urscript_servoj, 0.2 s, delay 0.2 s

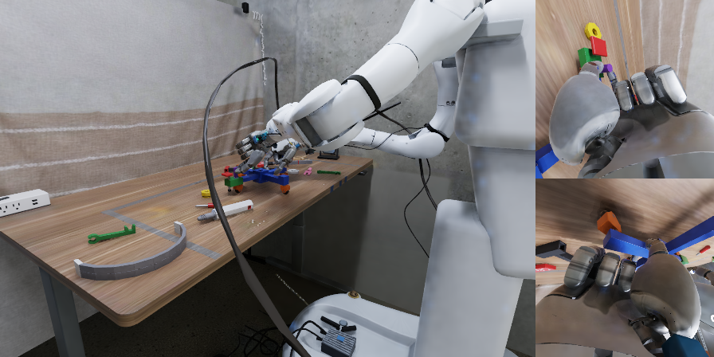R joints -59 -9 -15 -110 -60 -13 37, 547 -40 48, 10 44 -89, -98 21 0, 24, tips -48 -146 233, -46 -178 233, -20 -142 134, 1 -143 131, 21 -149 123. L joints 23 49 58 -115 95 -10 -40, 593 131 81, 60 59 -54, 74 -67 9, 11, tips -61 155 216, -61 175 217, -32 149 122, -11 151 120, 9 157 112. Camera -16 916 329, 50 -82 -27, -85 -52 0
servoj([-1.0312, -0.1585, -0.2550, -1.9219, -1.0448, -0.2313, 0.6438]) # right
rq_move(190) # right
set_thumb([-0.048, -0.146, 0.233]) # right
set_index([-0.046, -0.178, 0.233]) # right
set_middle([-0.020, -0.142, 0.134]) # right
set_ring([0.001, -0.143, 0.131]) # right
set_little([0.021, -0.149, 0.123]) # right
servoj([0.4087, 0.8565, 1.0074, -2.0008, 1.6538, -0.1702, -0.7040]) # left
rq_move(227) # left
set_thumb([-0.061, 0.155, 0.216]) # left
set_index([-0.061, 0.175, 0.217]) # left
set_middle([-0.032, 0.149, 0.122]) # left
set_ring([-0.011, 0.151, 0.120]) # left
set_little([0.009, 0.157, 0.112]) # left

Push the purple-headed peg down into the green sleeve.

servoj([-1.0312, -0.1585, -0.2550, -1.9219, -1.0443, -0.2300, 0.6448]) # right
rq_move(255) # right
set_thumb([-0.048, -0.145, 0.233]) # right
set_index([-0.046, -0.177, 0.233]) # right
servoj([0.3969, 0.8622, 0.9985, -2.0223, 1.6344, -0.1843, -0.7264]) # left
rq_move(255) # left
